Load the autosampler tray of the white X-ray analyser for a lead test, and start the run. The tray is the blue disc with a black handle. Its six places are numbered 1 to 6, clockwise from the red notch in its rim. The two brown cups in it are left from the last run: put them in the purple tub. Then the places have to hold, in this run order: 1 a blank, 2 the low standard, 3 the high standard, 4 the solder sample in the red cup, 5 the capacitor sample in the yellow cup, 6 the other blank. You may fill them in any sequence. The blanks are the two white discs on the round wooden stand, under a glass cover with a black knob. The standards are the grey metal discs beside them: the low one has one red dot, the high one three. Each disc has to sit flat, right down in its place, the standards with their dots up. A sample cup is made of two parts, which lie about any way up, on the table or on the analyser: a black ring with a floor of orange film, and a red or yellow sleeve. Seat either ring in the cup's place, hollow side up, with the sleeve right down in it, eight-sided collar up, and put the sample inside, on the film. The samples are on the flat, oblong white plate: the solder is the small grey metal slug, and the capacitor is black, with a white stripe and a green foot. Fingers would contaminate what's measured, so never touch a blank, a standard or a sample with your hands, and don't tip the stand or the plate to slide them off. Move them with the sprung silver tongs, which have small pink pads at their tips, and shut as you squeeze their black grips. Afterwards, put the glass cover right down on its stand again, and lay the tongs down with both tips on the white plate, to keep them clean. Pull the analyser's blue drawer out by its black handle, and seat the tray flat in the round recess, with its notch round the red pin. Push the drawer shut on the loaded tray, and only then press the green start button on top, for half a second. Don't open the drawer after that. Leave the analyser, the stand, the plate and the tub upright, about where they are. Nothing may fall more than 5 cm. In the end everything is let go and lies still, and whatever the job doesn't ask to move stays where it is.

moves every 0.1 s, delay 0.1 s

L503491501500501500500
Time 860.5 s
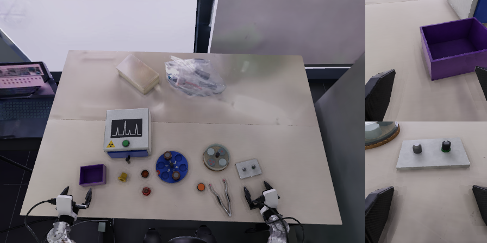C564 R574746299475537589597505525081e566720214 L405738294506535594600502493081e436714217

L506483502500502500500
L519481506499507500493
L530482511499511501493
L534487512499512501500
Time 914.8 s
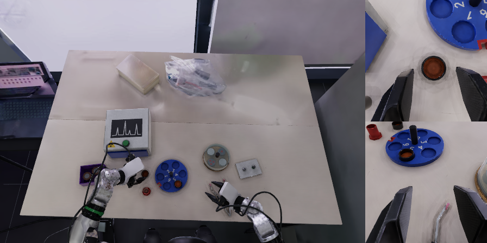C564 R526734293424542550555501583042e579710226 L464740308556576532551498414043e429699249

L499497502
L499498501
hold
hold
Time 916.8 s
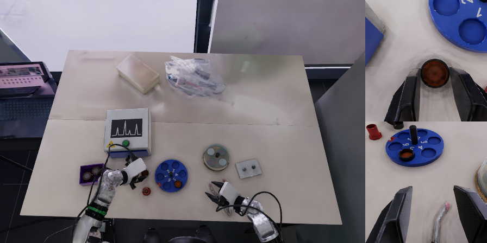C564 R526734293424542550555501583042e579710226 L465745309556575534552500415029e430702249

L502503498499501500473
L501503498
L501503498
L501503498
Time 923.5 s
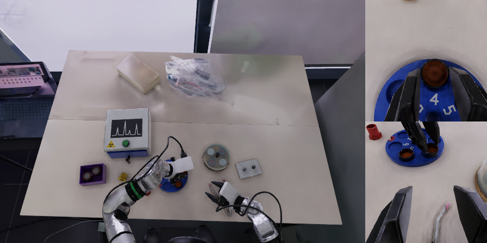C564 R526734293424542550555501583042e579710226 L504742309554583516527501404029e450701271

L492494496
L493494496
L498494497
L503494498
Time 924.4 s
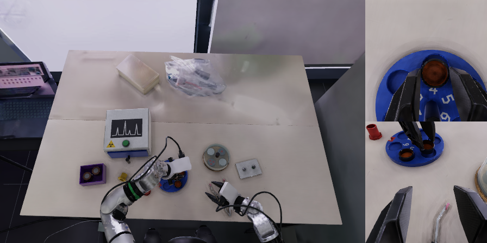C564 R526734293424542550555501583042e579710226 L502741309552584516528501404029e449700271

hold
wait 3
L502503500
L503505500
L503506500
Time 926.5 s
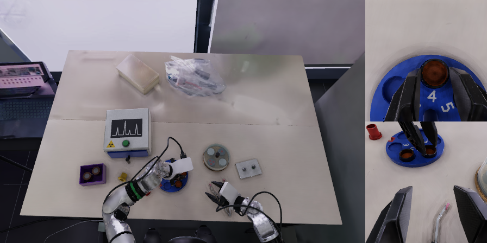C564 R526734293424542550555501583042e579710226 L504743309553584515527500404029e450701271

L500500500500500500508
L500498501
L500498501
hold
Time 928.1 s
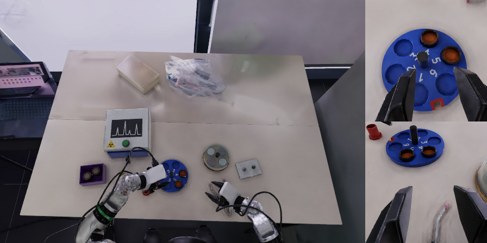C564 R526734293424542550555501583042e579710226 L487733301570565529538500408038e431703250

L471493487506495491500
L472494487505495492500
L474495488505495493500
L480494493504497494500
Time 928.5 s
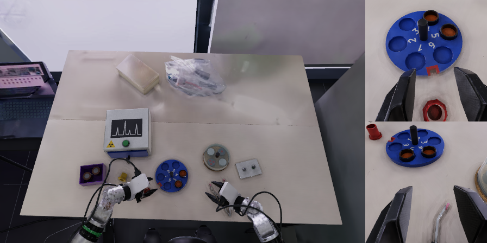C564 R526734293424542550555501583042e579710226 L475734295573558537545500411038e427702235

L484498495503497495500
L486502495502497496500
L488506494501497497500
L490505495501498498500
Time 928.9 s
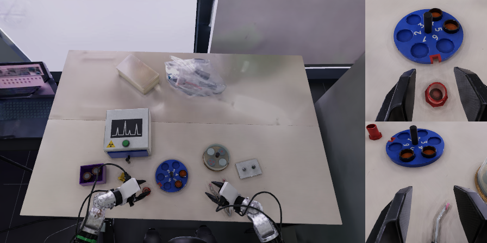C564 R526734293424542550555501583042e579710226 L469734293574552542549500413038e426702228

L492505496
L492506495500498498500
L492506495
L492506494500498498500
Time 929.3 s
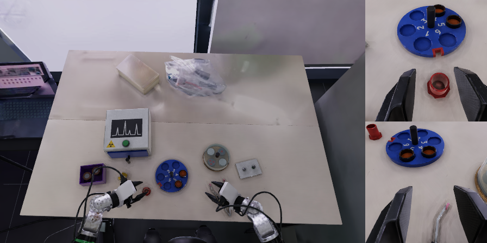C564 R526734293424542550555501583042e579710226 L467735293574550544551501414038e427703226

L494505495
L496504496
L498502497
L499502497
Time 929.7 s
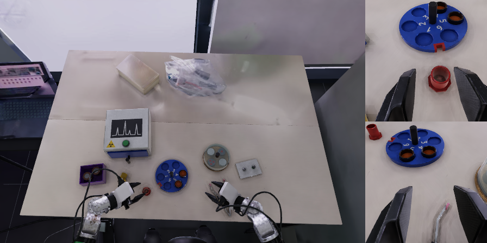C564 R526734293424542550555501583042e579710226 L465736292574549545552501414038e427704225

L500502497
L500502496
L500502497
hold
hold
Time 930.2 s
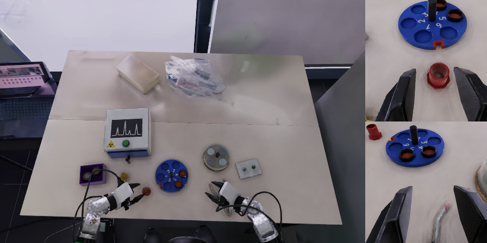C564 R526734293424542550555501583042e579710226 L465736292574550545552500415038e427704224

hold
L504505499
L506509499
L508512499
L505509500
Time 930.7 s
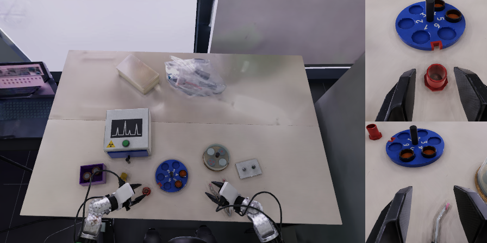C564 R526734293424542550555501583042e579710226 L466738291575549545552500414038e428705224

L503508501
L503508501
L504509501
L504510501
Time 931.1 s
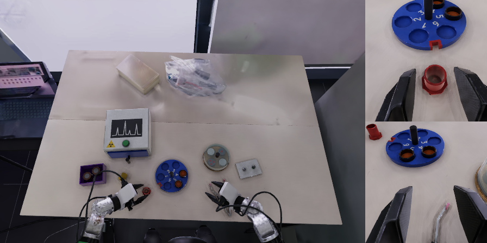C564 R526734293424542550555501583042e579710226 L468740292575549545552500414038e429706225

L504510502
L502507501
L501505500
L501503500
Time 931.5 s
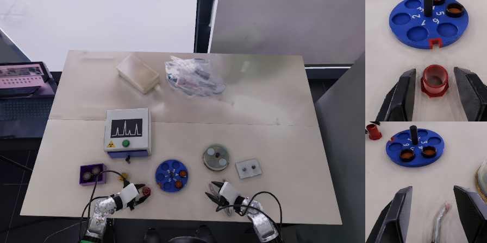C564 R526734293424542550555501583042e579710226 L469742292575549545552500414038e429707225

L501503500499500500462
L500502500499500500462
L500502500499500500477
L500502499499500500478
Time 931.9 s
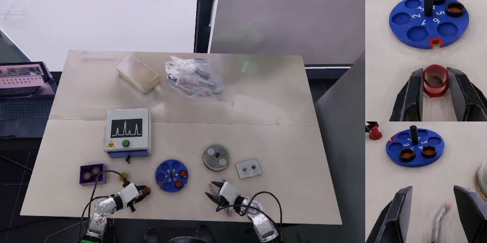C564 R526734293424542550555501583042e579710226 L469742292575549545552500414023e429708225

L500502499499500500478
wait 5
R498498500497499502500 L501495499501501500490
R497496500494498504500 L502488499503501500490
R495494500488496508500 L506485499510504502490
R495492500485495511500 L510482502517507502490
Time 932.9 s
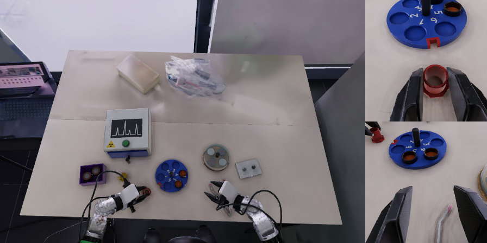C564 R525733293422542546553506584042e579710228 L469742291575549544551500414023e429707225

R495492499482494513500 L513481504524509503490
R495492499481494513500 L513484503524509503490
R494491499481494513500 L513487501524509504490
R493491498481494513500 L513488501524509504490
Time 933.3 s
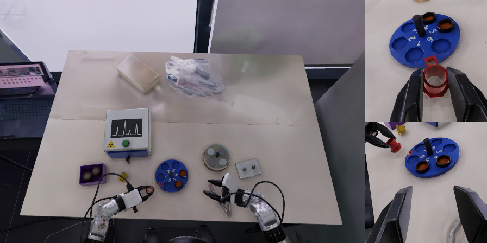C564 R523729293413537533544529585042e579710235 L473737292578540548542522412023e431709223

R493492498481494513500 L514489500524509503490
R493491498481494514500 L514489500523510503490
R492491499481494514500 L515490499523510503490
R492490499481494514500 L515490499523510504490
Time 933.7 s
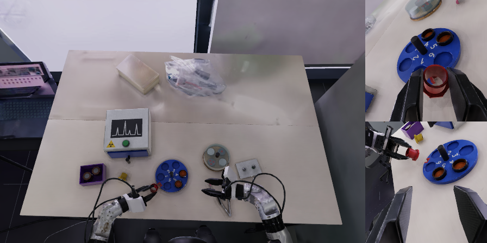C564 R520726293406528519531552579042e578710242 L478735292582530549532546417023e434713223

R492489499481493514500 L515490498523510503490
R492489499481493514500 L515490498523510503490
R492489499481493514500 L515491498523510503490
R491489499481494513500 L515492497523510503490
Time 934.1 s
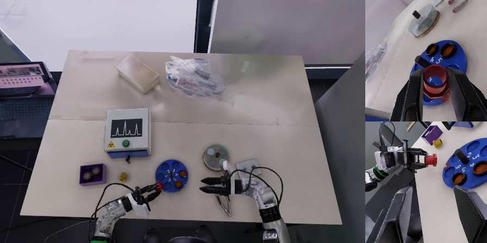C564 R517723293401514506515572568042e575710248 L482732292586521546522567429023e436716226

R486489499482494513500 L515492497523510503490
R482489499483494512500 L514492496523510503490
R487492500490496508500 L513491497523509503490
R494495500495498504500 L513491497522509503490
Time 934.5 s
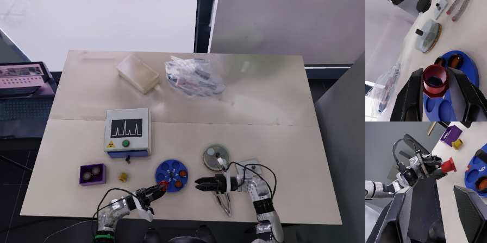C564 R512720293400501498499585553042e571710254 L487730292591512541512584448023e440720230

R499496500 L513491497522509503490
R499495500 L513491497523510503490
R499495501 L513492497523510503490
R499495501 L513493496522510503490
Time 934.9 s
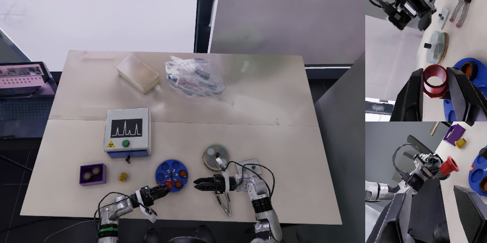C564 R512720292400499497498586550042e571710254 L492728292594506533505596471023e444722236

R499497501 L513494495522510503490
L513493496522510503490
L512494496522509504490e501497513
L512496495522510505490
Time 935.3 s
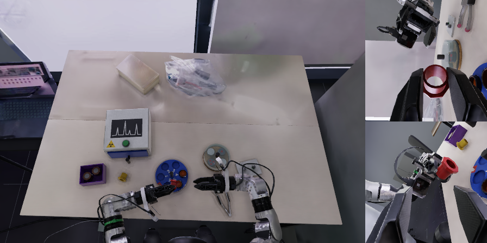C564 R512719293400498497497586550042e570710255 L497725291597500524501600496023e450724242

L514495496522510505490
L515494496522511504490
L514494496520510504490
L513495497518509504490e486490506
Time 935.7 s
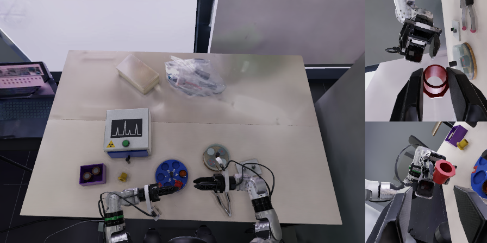C564 R512719293400498497497586550042e570710255 L500724290599499514498598521023e449723245

L512495497516508502490e485489505
L512493497515507501490
L514492496514507500490
L512492497514507501490
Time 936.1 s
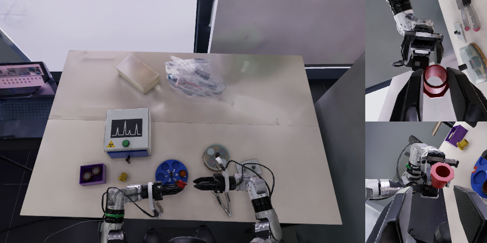C564 R512719293400498497497586550042e570710255 L503723290600501507496592539023e445720247

L508494498511506501490e490490507
L505495498507504500490e490491505
L504494497502503498490
L505493498501502497490
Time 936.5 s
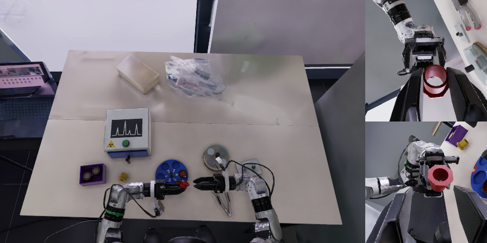C564 R512719293400498497497586550042e570710255 L505723290600504502496587549023e443718249

L503494499
L502494499
L501495499
L501497499
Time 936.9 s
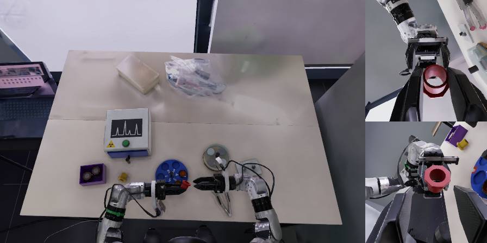C564 R512719293400498497497586550042e570710255 L506722289600502501498587549023e443718249

L501498499
hold
hold
hold
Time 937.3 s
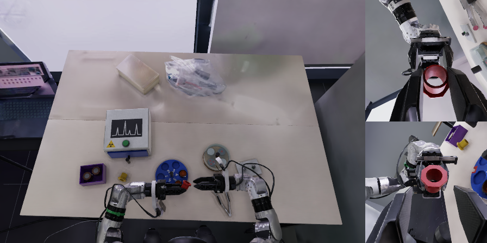C564 R512719293400498497497586550042e570710255 L506721289600501501499587550023e443718249

hold
R497500500499500498500
R495500501498500496500
R491499500497500495500
R489499500497501496500
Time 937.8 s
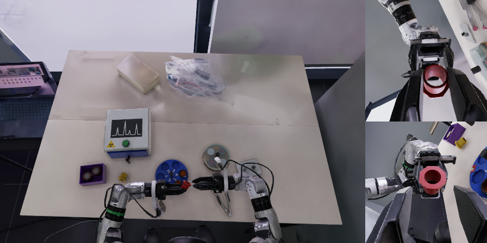C564 R510719293400501497499587549042e570710255 L506721289600502501498587550023e443718249

R490499500497501497500
R494498501
R495499500
R493499500
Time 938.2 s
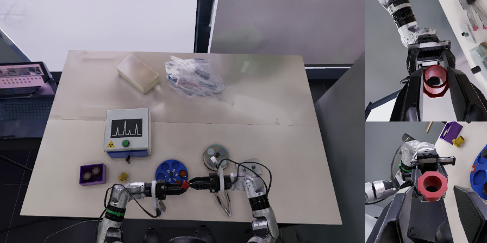C564 R507719293400505497503589546042e568711256 L506721289600502501498587549023e443718249

R492499499
R492499499500500499500
R495499500
R498499500
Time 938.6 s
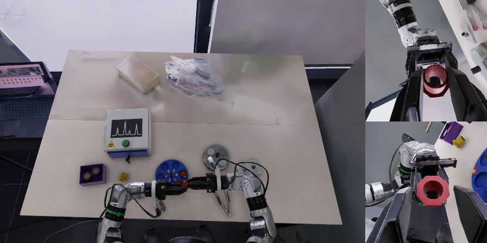C564 R505719293400505498503589546042e567712257 L506721289600502501498587549023e443718249

R500499500500500500460
R500499500500500500460
R500499500500500500470
R500499500500500500470
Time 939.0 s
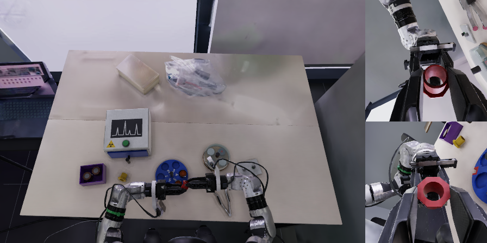C564 R504719293400505497504589546030e567712257 L506721289600502501498587549023e443718249

R500499500500500500470
hold
hold
hold
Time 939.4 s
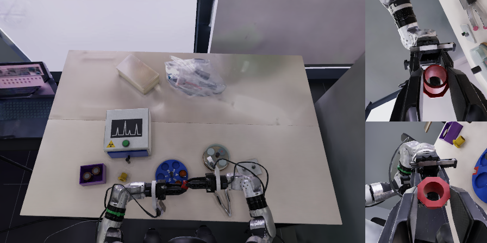C564 R504719293400506497504589546030e567712257 L506721289600501501499587549023e443718249

hold
L500500500500500500514
L499500500500500500514
L500500500500500500512
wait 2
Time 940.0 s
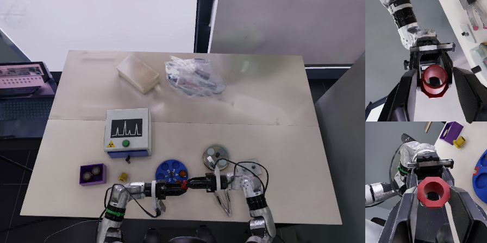C564 R504719293400505498504589546030e567712257 L506721289600501501498587549036e443717249

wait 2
L490500500499500500500
L480501500498499500500
L474502503491496498500
L474503506484494497500e484487495
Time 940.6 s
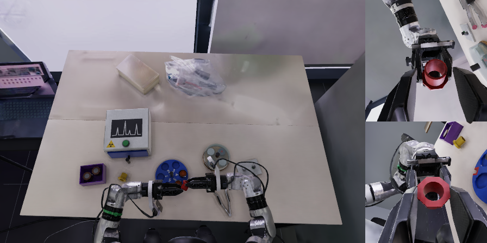C564 R504719293400505498504589546030e567712257 L502721289600502501498588548036e441716249

L477500507480492494500e487488497
L481501508478492494500
L485500508478491493500
L483502508477491494500
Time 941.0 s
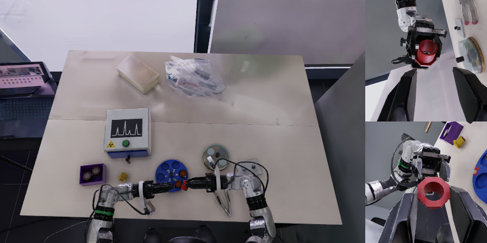C564 R504719293400505498504589546030e567712257 L495722292600499510499596527036e437713247

R501502499502499499490 L482499508478491494500
R502503498505499498490 L482500509478491494500
R494508496511499494490 L483499509478491494500
R486511495516499491490 L484500509478491494500e490489497
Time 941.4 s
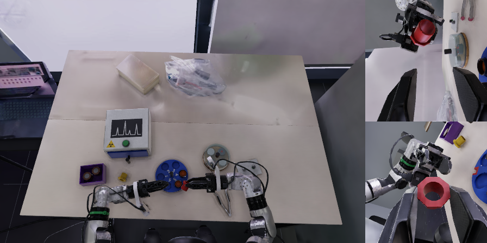C564 R504719293400507497504587549030e567712257 L489723295598498521502600502036e435712247

R478514494519499490490 L485500508478491494500e489487497
R476514494520499489490 L485502508477491494500
R474515493520499489490 L486501509477490493500
R474515493521499489490 L485502509477490493500
